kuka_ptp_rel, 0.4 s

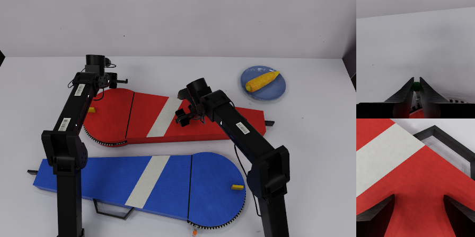R joints 28 127 114 -50 1 0, 475 -50 65, 41 22 -89, 47 -88 0, 69. L joints -2 141 131 -38 1 3, 634 281 70, 66 -4 -75, -8 -100 -2, 12. Camera -41 -2 880, 52 1 -85, 1 -100 0

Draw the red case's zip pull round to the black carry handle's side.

R: GRIP(69.5)
L: PTP_REL {A1 -5.16, A2 0.11, A3 -0.73, A4 2.21, A5 -3.32, A6 -3.63}
L: GRIP(0.0)
